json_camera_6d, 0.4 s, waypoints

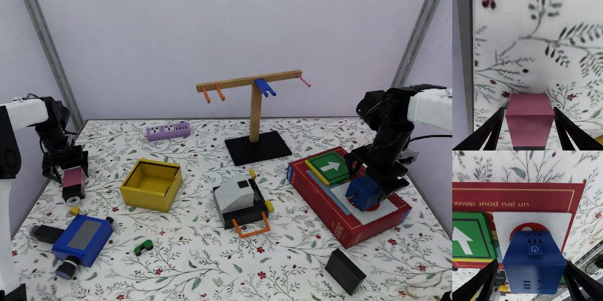R 343 87 703, -1 74 67, 44 60 -67, 88. L -466 80 879, 2 76 65, 94 -24 25, 74. Camera 647, -1 -76 -65
{"right": {"position": [0.343, 0.087, 0.703], "rotation": [0.898, -0.287, 0.333, 0.439, 0.604, -0.665], "gripper": 0.088}, "left": {"position": [-0.466, 0.080, 0.879], "rotation": [-0.351, -0.600, 0.719, 0.936, -0.245, 0.253], "gripper": 0.074}}

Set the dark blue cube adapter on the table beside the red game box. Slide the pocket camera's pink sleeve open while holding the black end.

{"right": {"position": [0.345, 0.097, 0.707], "rotation": [0.902, -0.278, 0.330, 0.431, 0.585, -0.687], "gripper": 0.087}, "left": {"position": [-0.466, 0.081, 0.879], "rotation": [-0.351, -0.599, 0.720, 0.936, -0.245, 0.253], "gripper": 0.074}}
